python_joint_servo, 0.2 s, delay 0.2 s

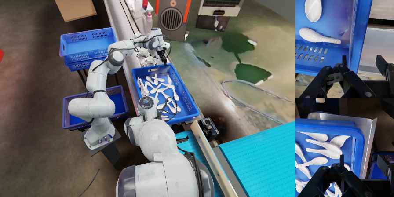R joints 29 -1 30 -146 -7 161 -6, 275 143 154, 20 21 -96, -93 35 -12, 64. L joints -129 -73 121 -56 43 114 24, 767 554 93, 19 -24 -95, 31 94 -17, 59. Camera -19 -244 1051, 35 47 -81, 80 -59 0
right.servo_j([0.505, -0.022, 0.520, -2.540, -0.126, 2.806, -0.105])
right.gripper.move(0.064)
left.servo_j([-2.250, -1.274, 2.103, -0.985, 0.748, 1.991, 0.425])
left.gripper.move(0.059)

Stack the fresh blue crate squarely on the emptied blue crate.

right.servo_j([0.497, -0.007, 0.527, -2.534, -0.147, 2.817, -0.084])
left.servo_j([-2.261, -1.254, 2.099, -0.968, 0.724, 1.973, 0.452])
